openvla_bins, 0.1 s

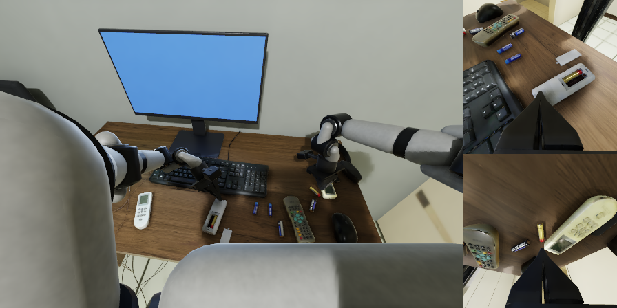R 312 116 651, 12 81 57, 88 -35 32, 0. L -41 151 643, 56 83 5, -72 52 -45, 0. Base. Camera 597, -1 -70 -72

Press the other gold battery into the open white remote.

127 125 129 130 128 130 0 128 128 128 128 128 128 0 128 128 128
